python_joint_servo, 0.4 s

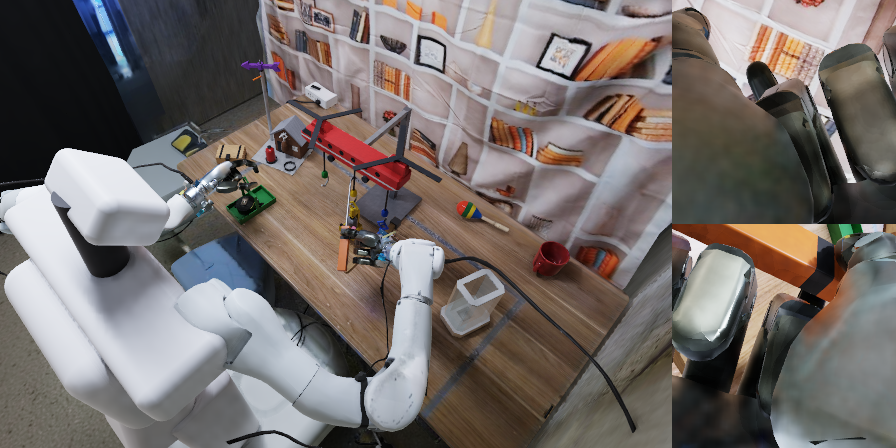R joints -19 -71 -36 -115 77 -63 24, 434 -88 239, -43 88 -19, -38 1 92, 13, tips -39 -150 239, -39 -172 240, -18 -139 143, 9 -133 147, 29 -139 138. L joints 116 50 -9 -132 2 -1 43, 400 275 211, 71 -63 -32, 70 68 22, 33, tips -14 153 233, -15 193 232, 1 151 133, 23 148 131, 42 154 122. Camera -56 -562 1185, 42 43 -80, 72 -70 0
right.servo_j([-0.331, -1.241, -0.624, -2.016, 1.342, -1.104, 0.427])
right.gripper.move(0.013)
right.move_thumb(-0.039, -0.150, 0.239)
right.move_index(-0.039, -0.172, 0.240)
right.move_middle(-0.018, -0.139, 0.143)
right.move_ring(0.009, -0.133, 0.147)
right.move_little(0.029, -0.139, 0.138)
left.servo_j([2.017, 0.879, -0.149, -2.312, 0.041, -0.013, 0.747])
left.gripper.move(0.033)
left.move_thumb(-0.014, 0.153, 0.233)
left.move_index(-0.015, 0.193, 0.232)
left.move_middle(0.001, 0.151, 0.133)
left.move_ring(0.023, 0.148, 0.131)
left.move_little(0.042, 0.154, 0.122)

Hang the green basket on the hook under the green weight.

right.gripper.move(0.000)
right.move_thumb(-0.039, -0.149, 0.239)
left.servo_j([2.143, 0.834, -0.331, -2.168, -0.158, -0.271, 0.580])
left.gripper.move(0.036)
